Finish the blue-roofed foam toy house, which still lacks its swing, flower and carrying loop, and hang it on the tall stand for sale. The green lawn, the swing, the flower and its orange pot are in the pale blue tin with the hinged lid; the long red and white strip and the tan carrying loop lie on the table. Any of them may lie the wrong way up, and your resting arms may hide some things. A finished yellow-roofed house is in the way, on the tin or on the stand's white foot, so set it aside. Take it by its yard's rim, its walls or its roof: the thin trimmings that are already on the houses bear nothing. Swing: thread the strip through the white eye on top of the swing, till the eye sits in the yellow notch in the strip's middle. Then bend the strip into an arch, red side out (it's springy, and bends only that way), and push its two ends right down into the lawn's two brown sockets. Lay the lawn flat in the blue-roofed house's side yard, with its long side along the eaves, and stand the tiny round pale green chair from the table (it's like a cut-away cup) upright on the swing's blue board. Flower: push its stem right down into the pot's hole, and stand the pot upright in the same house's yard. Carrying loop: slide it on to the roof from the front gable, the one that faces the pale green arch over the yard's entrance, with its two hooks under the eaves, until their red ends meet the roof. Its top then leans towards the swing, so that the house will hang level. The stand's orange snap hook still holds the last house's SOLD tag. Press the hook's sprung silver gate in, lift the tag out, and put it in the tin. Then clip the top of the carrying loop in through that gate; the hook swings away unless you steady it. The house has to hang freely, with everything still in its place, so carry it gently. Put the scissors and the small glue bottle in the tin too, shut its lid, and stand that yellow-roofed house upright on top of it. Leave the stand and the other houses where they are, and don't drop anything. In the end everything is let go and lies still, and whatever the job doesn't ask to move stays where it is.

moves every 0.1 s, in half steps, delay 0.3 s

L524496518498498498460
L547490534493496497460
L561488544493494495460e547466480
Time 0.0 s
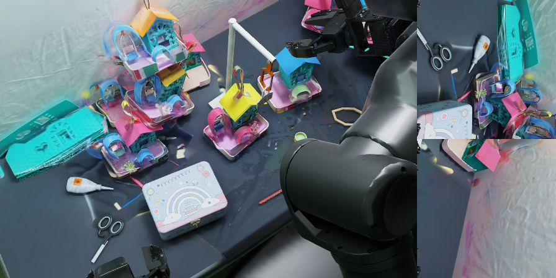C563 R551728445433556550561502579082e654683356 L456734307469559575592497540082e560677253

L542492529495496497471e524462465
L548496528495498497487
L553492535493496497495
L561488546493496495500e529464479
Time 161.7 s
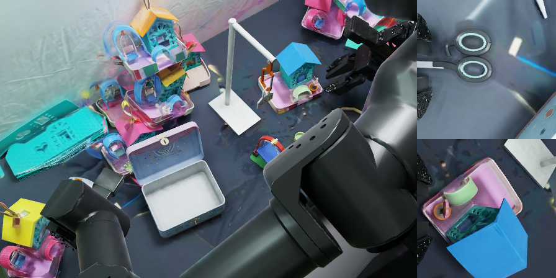C563 R578756426446583514524500597029e676669376 L438770317500600500590500456025e481654266

hold
L498502500
L498504500
L498506500
L500508502
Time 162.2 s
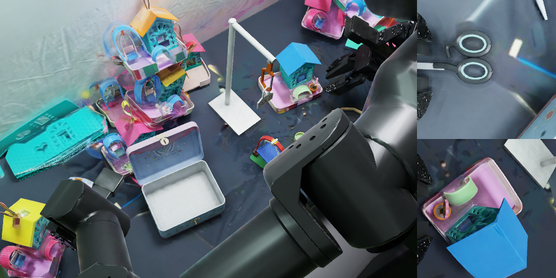C563 R578756426446583513524500597029e676669376 L438770317500600500590501456025e481654266

L500508502
L500500500
hold
hold
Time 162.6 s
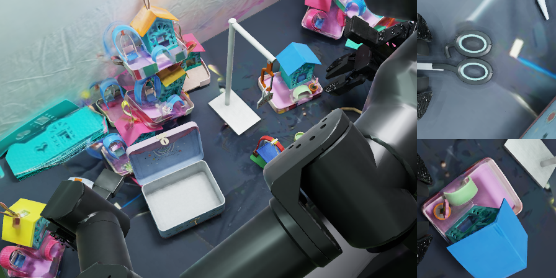C563 R578756426446583513524500597029e676669376 L438771317500600501590501456025e481654267

hold
L500498500
L500496500
L498496500500500500475
L498498500500500500475
L500498500500500500483
L500500500500500500493
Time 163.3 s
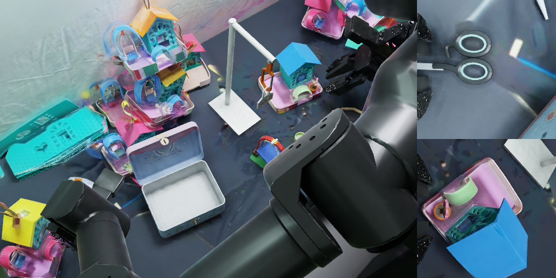C563 R578756426446583513524500597029e676669376 L438770317499600501590501456021e481654266

L500500500500500500493
L500500500500500500493
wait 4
R507498495496494487500 L498480500
R515498491493486473500 L498460500
R505488495495484472500 L502438502
R503490493493484473500 L509428503
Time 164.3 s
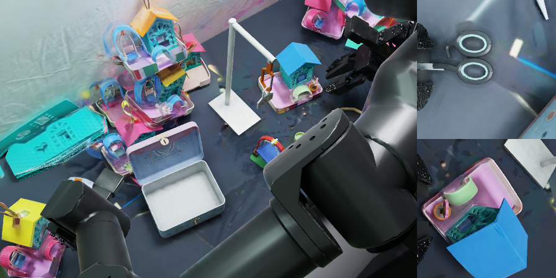C563 R579757425448585512524501597029e675670377 L438770317499600501590501456007e481653266

R499492494495490485500 L507450503
R498492498498490486500 L521458506500508498493
R508498488495488481500 L544452508499516496493
R499496496498490486500 L536460506500512498493
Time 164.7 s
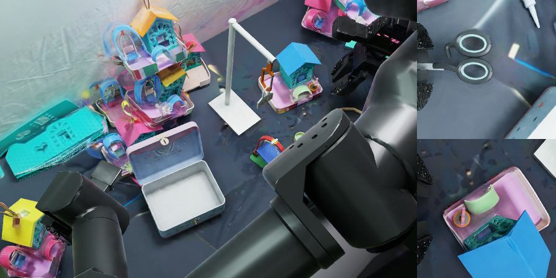C563 R583756424465594503515502599029e671672391 L438759317498600501590502456007e480647261

R497496494498492490500 L541468503498514498493
R504498489496490487500 L556466506498518498493
R504498489495488485500 L569462510499522496493
R503500493498488486500 L560468508499520496493
